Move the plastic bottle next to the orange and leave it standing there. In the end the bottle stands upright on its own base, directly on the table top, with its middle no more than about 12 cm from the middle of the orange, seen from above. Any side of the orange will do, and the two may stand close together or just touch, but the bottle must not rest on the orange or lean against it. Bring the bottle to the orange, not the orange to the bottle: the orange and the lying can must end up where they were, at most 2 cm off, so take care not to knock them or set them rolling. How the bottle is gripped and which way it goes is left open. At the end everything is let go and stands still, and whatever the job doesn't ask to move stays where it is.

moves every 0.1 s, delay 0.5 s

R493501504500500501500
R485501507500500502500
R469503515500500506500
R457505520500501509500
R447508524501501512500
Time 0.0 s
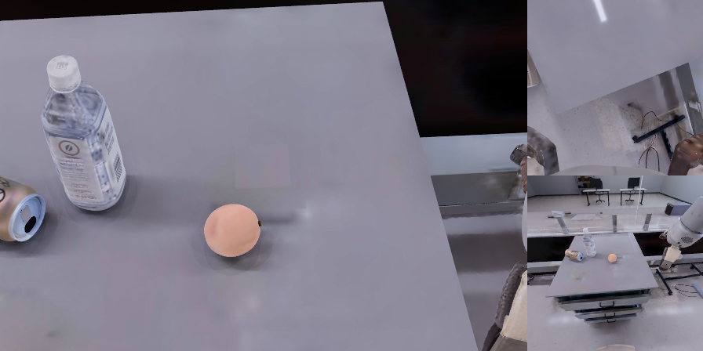C552 R547625322481594529471523407163e551587213

R442508527501501515500
R441508527500501517500
R440509528500502518500
R440510527501502518500
R441510526501502518500
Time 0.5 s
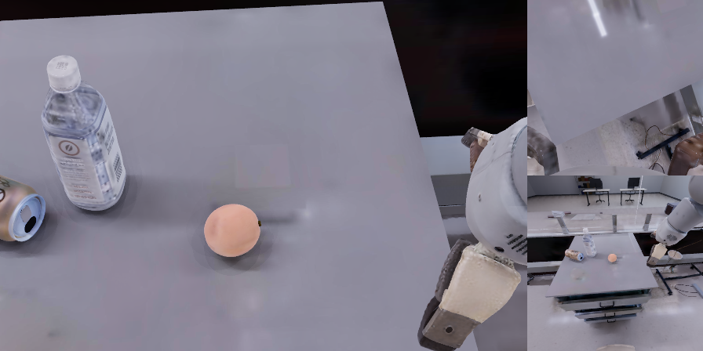C552 R534627329472591530467521408163e551587218

R441510526500502518500
R441511527500501517500
R444512525500501514500
R447511523499501512500
R455509519499500508500
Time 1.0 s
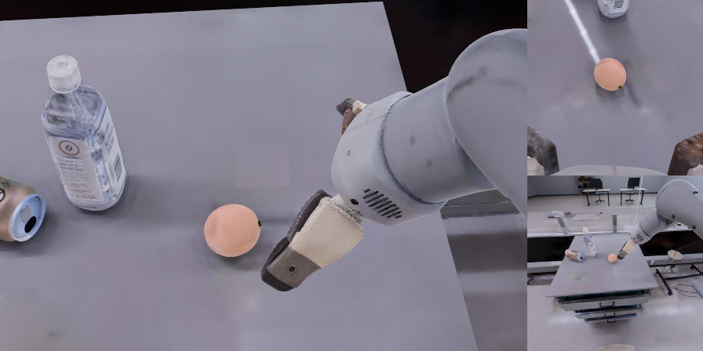C552 R503630344446577535458512410163e551589228

R463510515500499505500
R475507510
R483506506
R491502504
R497501502
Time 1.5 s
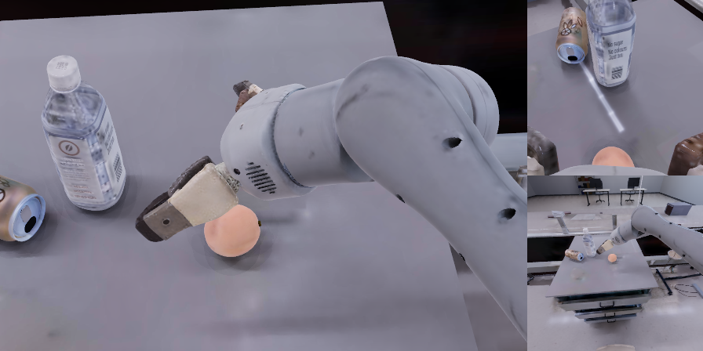C552 R476634357430560538453501412163e551593240

hold
hold
hold
R495502503
R489504506
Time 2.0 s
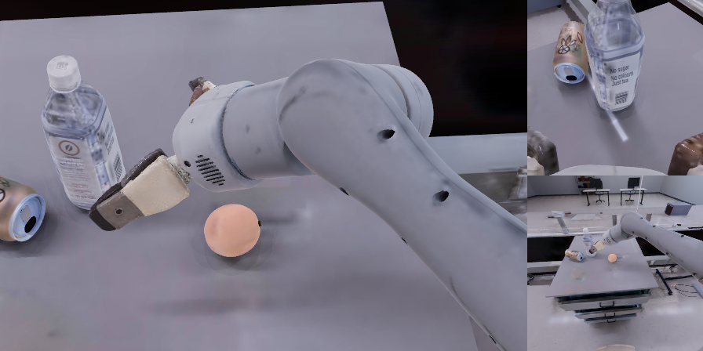C552 R466636361427558538454500411163e549594247

R477506510
R469507514
R468506513499500500471
R472504511499500500471
R481502508500500500460
R488501505500499500460
R495500503500500500460
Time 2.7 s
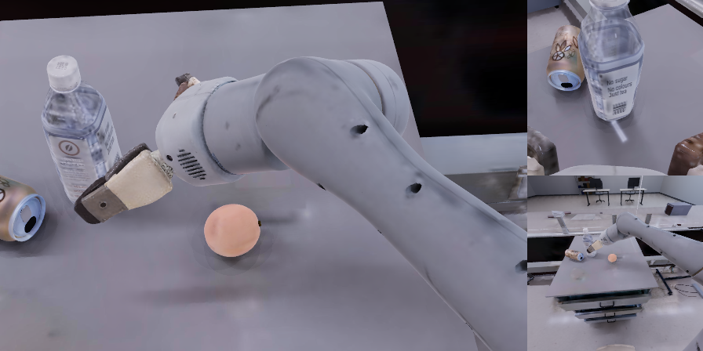C552 R460638365428558538453500412163e547595251

R498500501500500500460
R499500500500500500460
R500500500500500500460
R500496500500500500460
R500492500500500500460
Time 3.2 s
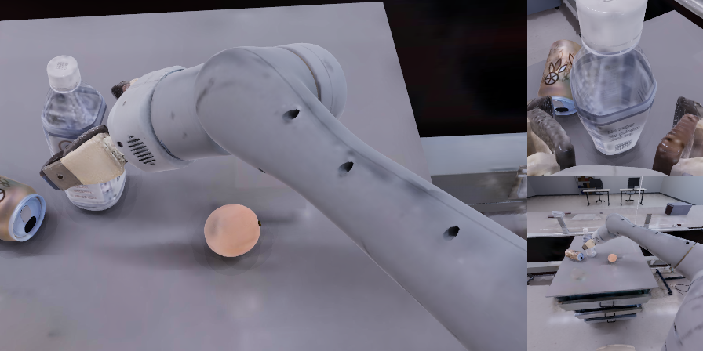C552 R450639369428558538453499412099e542596259

R499484500501500500460
R499477500501500500460
R499479500
R499484500
R500491499
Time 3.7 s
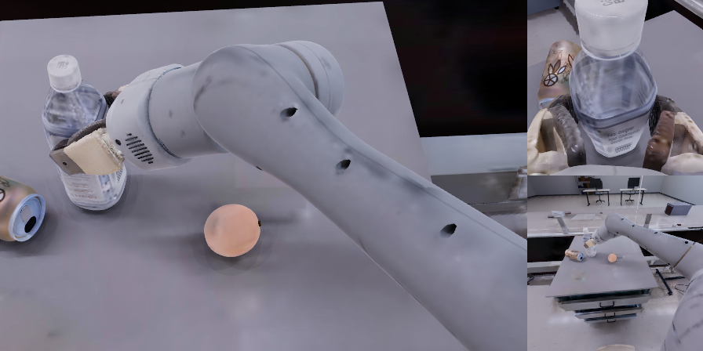C552 R450639369428558538453499412061e542596259

R500495499
R500498500
hold
hold
hold
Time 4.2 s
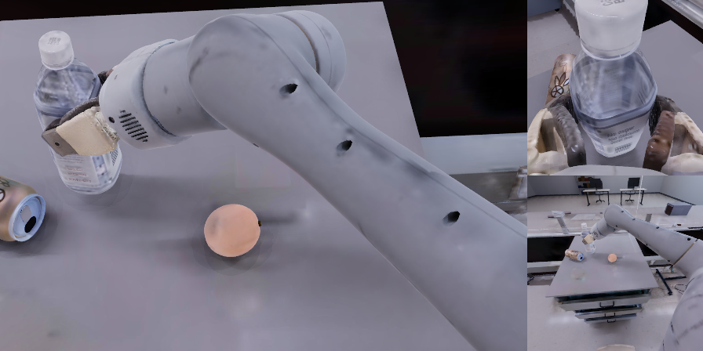C552 R450632369428558538453499412061e541595259

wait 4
R507498497
R513495495
R528495490
R538496485
R540506486
R533516488
R519523493
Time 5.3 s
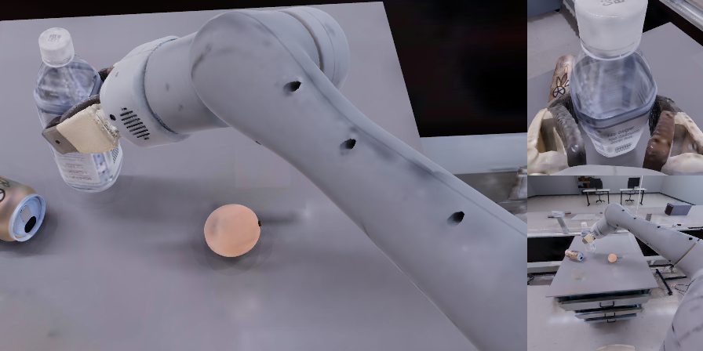C552 R451630369428558538453499412061e541595257

R510524497
R502520498
R502515499
R501508500
R501505500
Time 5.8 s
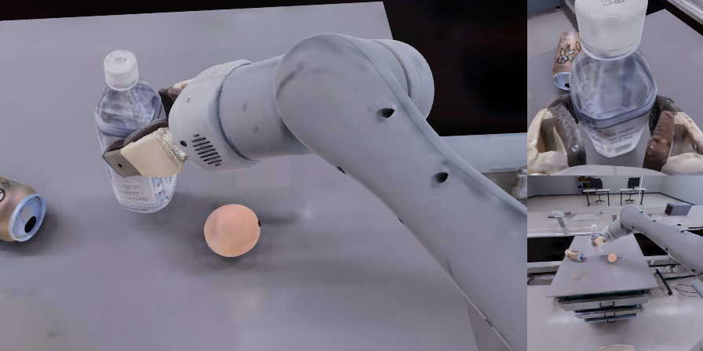C552 R467633363428558538453500412061e548594248

R500502500
R500502500
hold
hold
hold
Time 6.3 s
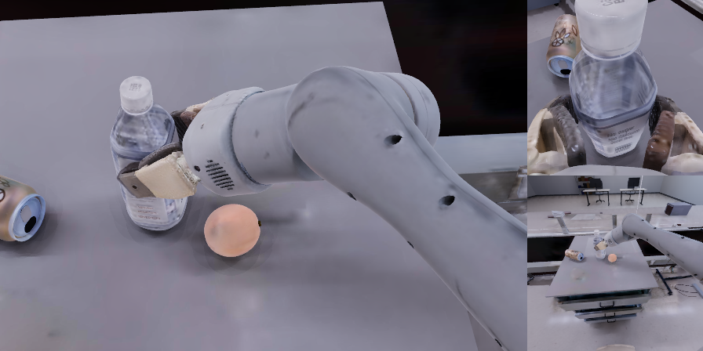C552 R468639362428558538453500412061e549594247

R500501500500500500540
R500501500500500500540
R500501500500500500534
R500500500500500500514
hold
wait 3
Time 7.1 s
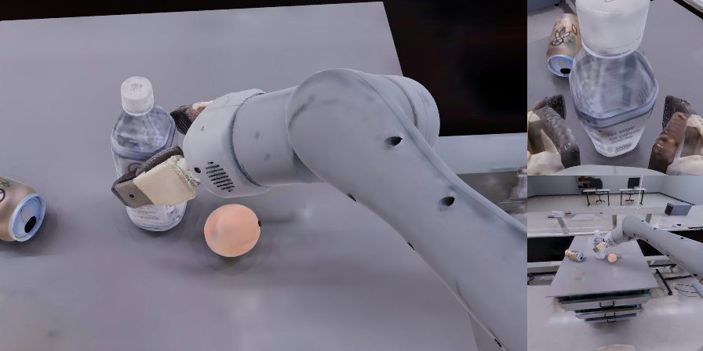C552 R468640362428558538453499412093e549595247

R506498497500500500538
R511496495500500500538
R524489489500500500540
R532482484500500500530
R538472484501501500518
R537468484501501500506
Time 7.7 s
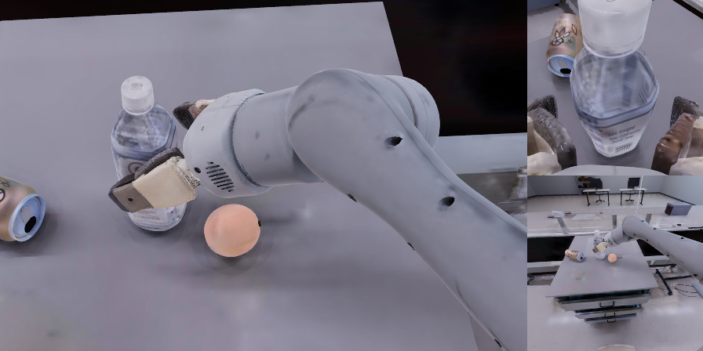C552 R468640362428558538453499412108e550595246

R531468487
R524472491
R515479494
R510485496
R504492498
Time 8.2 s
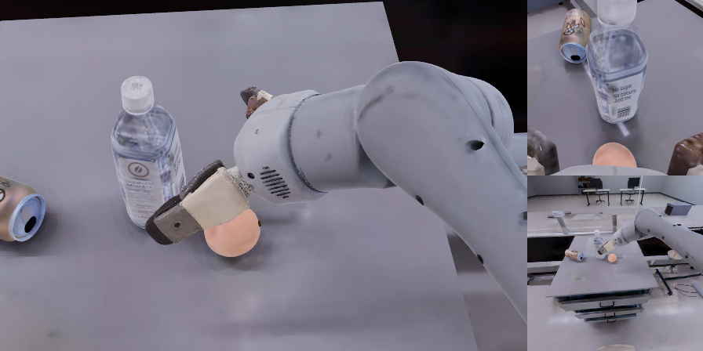C552 R481633355428558537454498411162e552593239

R502496500
R501498500
R501498500
R501498500
hold
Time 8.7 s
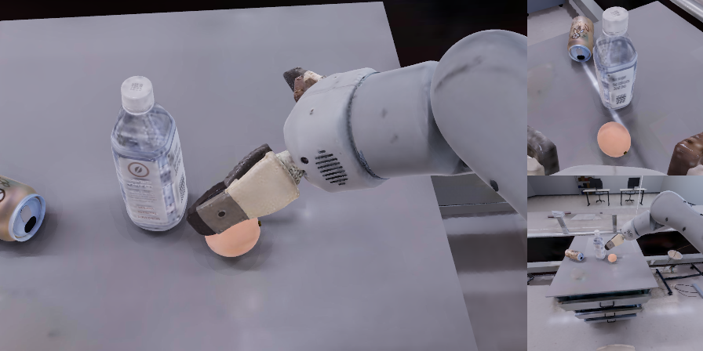C552 R490623351428558538453499412162e553592233

hold
hold
hold
hold
hold
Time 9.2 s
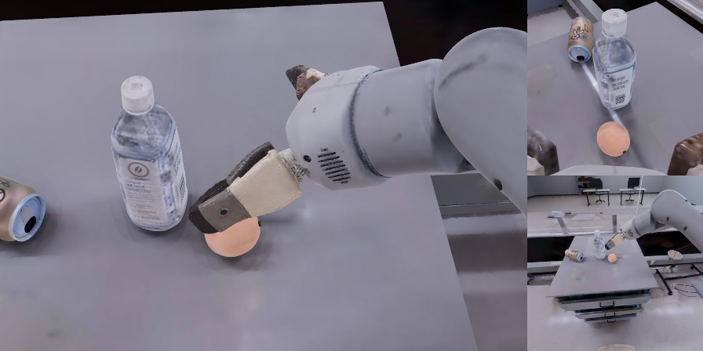C552 R490622351428558538453499412162e553592233

hold
hold
hold
hold
hold
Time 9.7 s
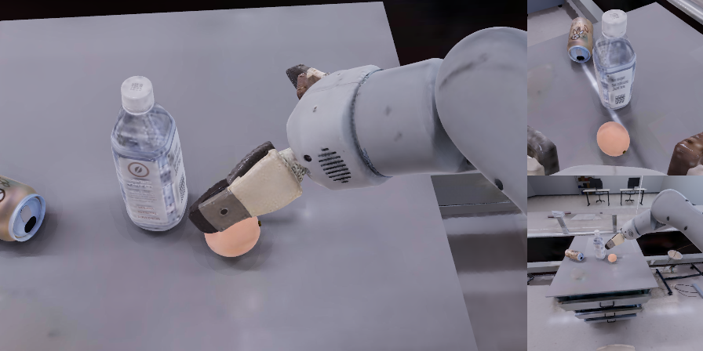C552 R491622351428558538453499412162e553592232

hold
hold
hold
hold
hold
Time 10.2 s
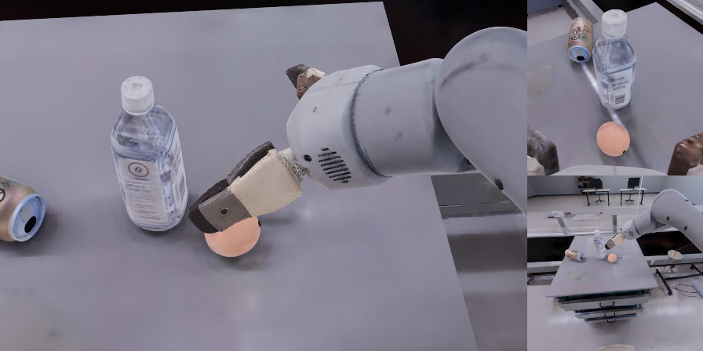C552 R491622351428558538453499412162e553592232

done
